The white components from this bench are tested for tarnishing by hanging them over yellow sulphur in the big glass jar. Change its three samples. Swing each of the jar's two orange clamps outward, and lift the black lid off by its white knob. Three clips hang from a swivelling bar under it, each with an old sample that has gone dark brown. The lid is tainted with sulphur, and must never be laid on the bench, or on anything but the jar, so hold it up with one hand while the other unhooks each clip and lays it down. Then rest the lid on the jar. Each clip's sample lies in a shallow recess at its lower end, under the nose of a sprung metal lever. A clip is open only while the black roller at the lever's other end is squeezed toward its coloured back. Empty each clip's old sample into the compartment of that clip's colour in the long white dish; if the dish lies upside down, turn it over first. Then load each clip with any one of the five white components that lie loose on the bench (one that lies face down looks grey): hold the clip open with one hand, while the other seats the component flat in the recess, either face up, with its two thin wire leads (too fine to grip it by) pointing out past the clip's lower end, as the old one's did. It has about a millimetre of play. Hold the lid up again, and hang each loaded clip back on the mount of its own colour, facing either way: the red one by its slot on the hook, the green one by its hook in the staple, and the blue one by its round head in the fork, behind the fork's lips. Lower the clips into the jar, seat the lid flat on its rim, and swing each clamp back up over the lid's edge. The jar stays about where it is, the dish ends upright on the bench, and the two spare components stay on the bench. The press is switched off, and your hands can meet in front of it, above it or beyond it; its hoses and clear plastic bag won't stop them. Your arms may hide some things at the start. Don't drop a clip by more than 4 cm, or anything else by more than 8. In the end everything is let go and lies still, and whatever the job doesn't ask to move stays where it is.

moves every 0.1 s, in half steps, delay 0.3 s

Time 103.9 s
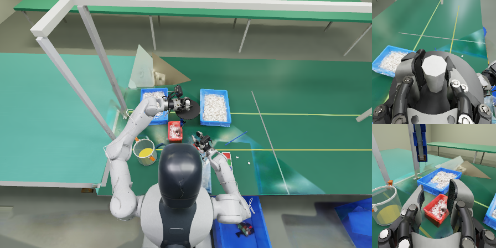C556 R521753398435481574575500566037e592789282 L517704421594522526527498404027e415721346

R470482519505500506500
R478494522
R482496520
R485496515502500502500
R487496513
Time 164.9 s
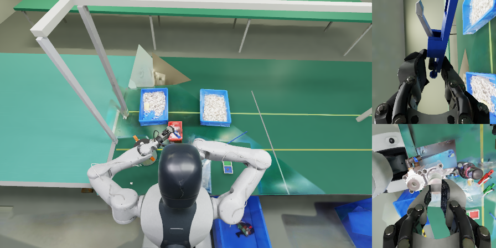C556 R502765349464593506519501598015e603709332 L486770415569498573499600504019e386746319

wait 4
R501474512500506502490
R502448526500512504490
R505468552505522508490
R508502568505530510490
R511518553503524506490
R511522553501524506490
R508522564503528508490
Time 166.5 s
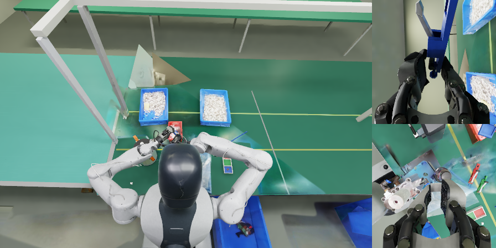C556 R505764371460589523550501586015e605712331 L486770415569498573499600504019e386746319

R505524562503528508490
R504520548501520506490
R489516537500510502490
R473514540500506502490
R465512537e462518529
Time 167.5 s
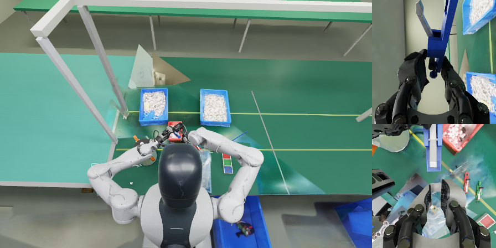C556 R502771396461584537572503570015e598718337 L486770415569498573499600504019e386746319

R489498507
R490500505
R488500505
R487498507
R487498507
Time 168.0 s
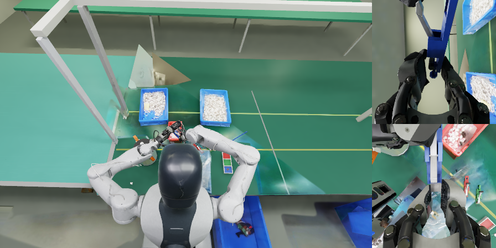C556 R498771399461584537572503570015e594718340 L486770415569498573499600504019e386746319

R489498507
R492500503
R496500498
hold
hold
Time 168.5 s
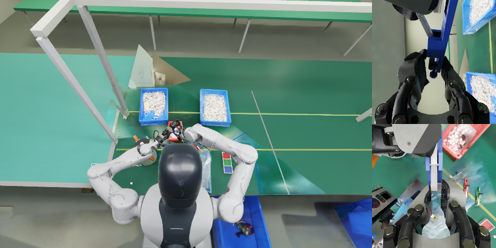C556 R496771401461584537572503570015e592718341 L486770415569498573499600504019e386746319

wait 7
R498504500500502500490
R498508498
R498508498
R498506502
R500504502
hold
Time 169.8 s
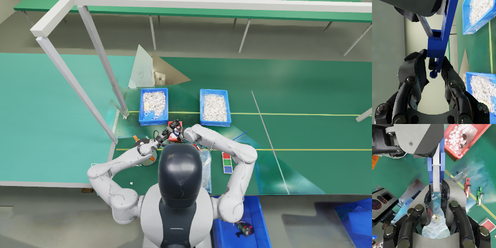C556 R496771400461585536572504569015e591718341 L486770415569498573499600504019e386746319

hold
hold
hold
R502502504502502498490
R502502504
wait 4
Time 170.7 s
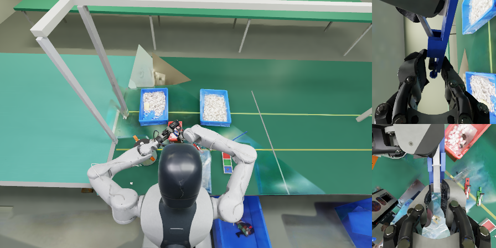C556 R495772401462585537572503569015e591719342 L486770415569498573498600504019e386746319

hold
R502498502
hold
R500500502
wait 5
R498498498500498502490
hold
hold
hold
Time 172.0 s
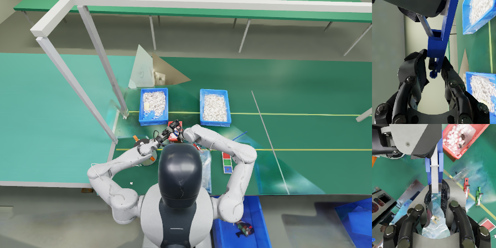C556 R496772401462585538573502569015e591718342 L486770415569498573498600504019e386746319

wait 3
R500500498500500500522
R500500498500500500522
R500500500500500500518
hold
hold
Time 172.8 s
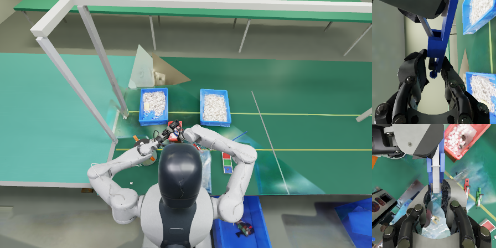C556 R495772401461584537572502569025e591719341 L486770415569498573499600504019e386746319

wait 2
R495498507
R489498513502500502500
R485498511
R487498509502500504500
R487496509
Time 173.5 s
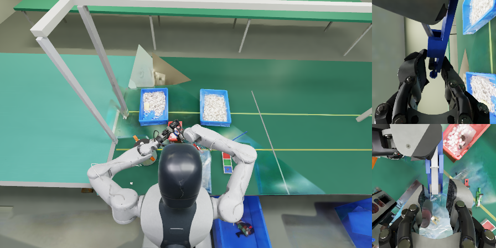C556 R495772402461584538572503569035e591719342 L486769415569498573499600504019e386746319

R489496509504500502500
R487496511504500502500
R491498507
R494500503
hold
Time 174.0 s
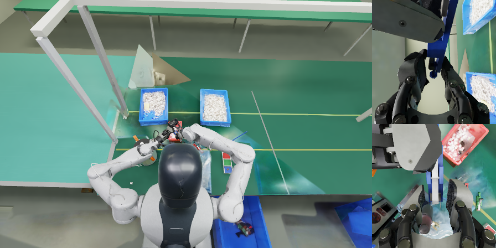C556 R493771404459582540573503569035e589719342 L486769415569498573499600504019e386746319

hold
hold
hold
hold
R496496504
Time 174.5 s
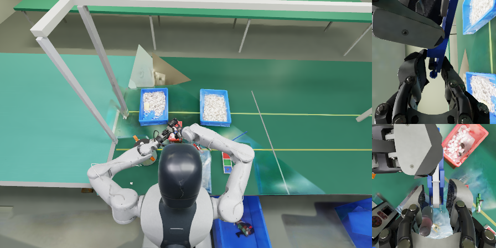C556 R492771405459582540573503569035e588719343 L486769415569498573499600504019e386746319

R495494508502498498500
R493494509
R491492509502498496500
R493494509501498494500
R495494507
R498498502
hold
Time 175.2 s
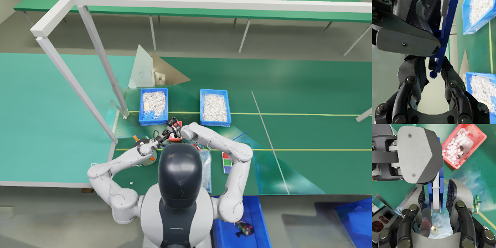C556 R490770407460582540572501570035e586719344 L486769415569498573499600504019e386746319

R502500500500498500484
R502500500500500500484
R502500500500500498489
R502500500500500498495
R502498500500500500495
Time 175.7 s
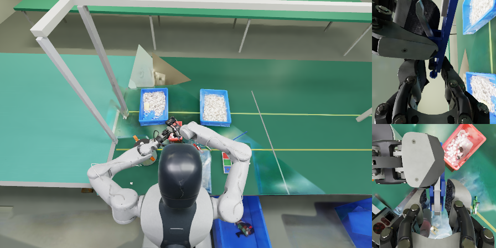C556 R489770407460582540571500570027e584718344 L486769415569498573499600504019e386746319

R502498500500500500495
R502500500500500500476
hold
hold
hold
hold
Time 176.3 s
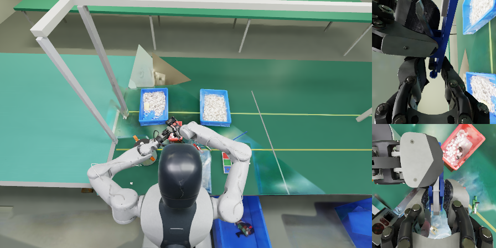C556 R489770408461582541571499570024e584718344 L486769415569498573499600504019e386746319

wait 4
L500496500500500500514
L502490498500500500511
L502488498500500500536
L500488498500500500528
L498494500500500500518
L498496500
